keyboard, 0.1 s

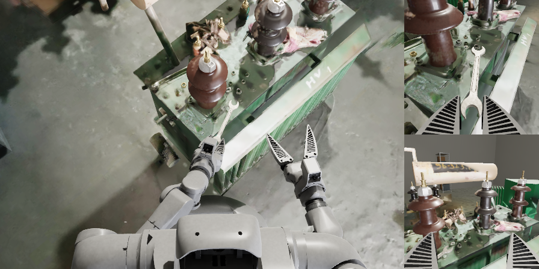R 250 1119 406, -18 24 95, 98 0 19, 119. L 30 1335 456, 24 66 71, 95 0 -32, 36. Camera 1410, -2 94 34, 100 2 0

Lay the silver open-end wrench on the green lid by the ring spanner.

L> a11 f1 s12 q1 x36
